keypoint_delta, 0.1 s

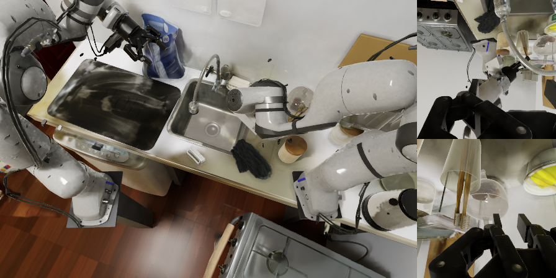R 283 872 557, 59 69 42, -62 5 78, 30. L -183 704 648, 74 49 -46, 49 9 87, 89. Camera 1070, 0 91 41, 100 0 0

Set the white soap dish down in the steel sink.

R524486506445531530429528500 L500500500500500500500500500
